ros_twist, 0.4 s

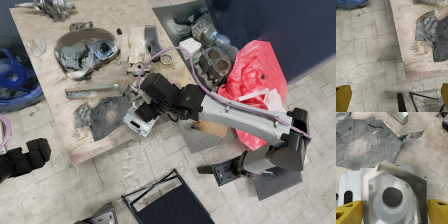R 341 -6 139, 43 31 -85, 58 -82 -1, 64. L 274 353 228, 48 -1 -88, -2 -100 1, 92. Camera 124 85 732, 26 -25 -93, -34 -93 16

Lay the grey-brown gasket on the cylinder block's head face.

right_twist: {linear: {x: -0.007, y: 0.005, z: -0.025}, angular: {x: -0.04, y: 0.04, z: 0.04}}
right_gripper: {position: 0.062}
left_twist: {linear: {x: 0.000, y: 0.000, z: 0.000}, angular: {x: 0.00, y: 0.00, z: 0.00}}
left_gripper: {position: 0.092}
